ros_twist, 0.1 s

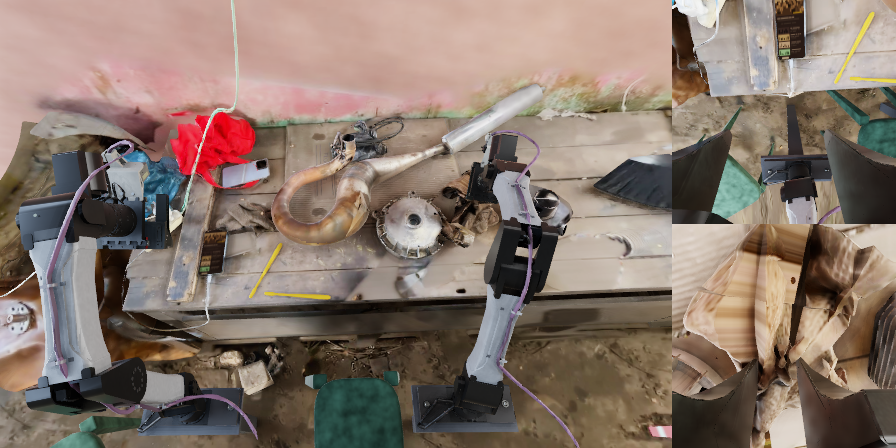R 530 -421 65, 51 -7 -86, -22 -98 -4, 34. L 277 350 314, 48 -1 -87, -3 -100 0, 87. Camera -88 -38 981, 51 1 -86, -1 -100 -2

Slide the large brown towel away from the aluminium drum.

right_twist: {linear: {x: 0.020, y: -0.014, z: -0.013}, angular: {x: -0.01, y: -0.02, z: -0.04}}
right_gripper: {position: 0.000}
left_twist: {linear: {x: 0.000, y: 0.000, z: 0.000}, angular: {x: 0.00, y: 0.00, z: 0.00}}
left_gripper: {position: 0.087}
